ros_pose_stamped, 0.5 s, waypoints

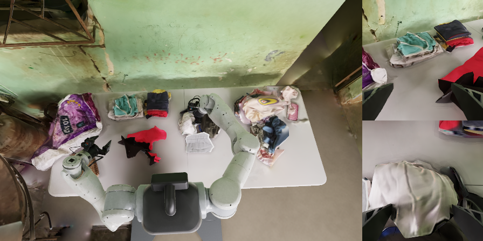R 510 -137 93, 3 34 -94, 100 3 5, 79. L 349 405 191, 73 -31 -61, -39 -92 -1, 80. Camera -2 -40 1321, 37 -1 -93, -4 -100 -1
right_pose: {position: {x: 0.5104, y: -0.1373, z: 0.0927}, orientation: {x: -0.684, y: -0.708, z: -0.137, w: 0.109}}
right_gripper: {position: 0.0790}
left_pose: {position: {x: 0.3489, y: 0.4049, z: 0.1914}, orientation: {x: 0.878, y: -0.181, z: 0.434, w: 0.086}}
left_gripper: {position: 0.0796}

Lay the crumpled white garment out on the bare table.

right_pose: {position: {x: 0.5105, y: -0.1337, z: 0.0836}, orientation: {x: -0.685, y: -0.707, z: -0.134, w: 0.112}}
right_gripper: {position: 0.0374}
